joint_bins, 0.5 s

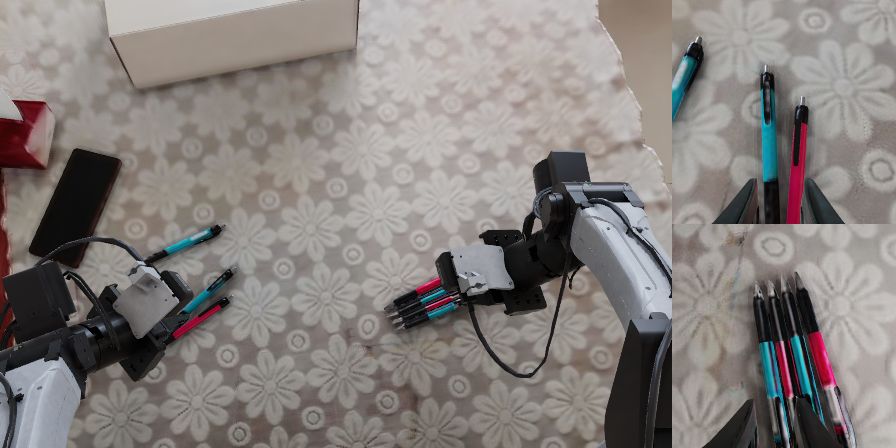R joints -8 103 63 -59 -33 -107, 279 -175 65, -7 57 -82, 99 11 -1, 20. L joints 14 89 43 -28 39 65, 305 198 65, 36 -56 -75, -84 -55 0, 23. Camera 99 18 951, 32 -4 -95, -14 -99 0

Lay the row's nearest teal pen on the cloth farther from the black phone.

131 139 126 134 129 115 50 128 137 122 141 131 134 58
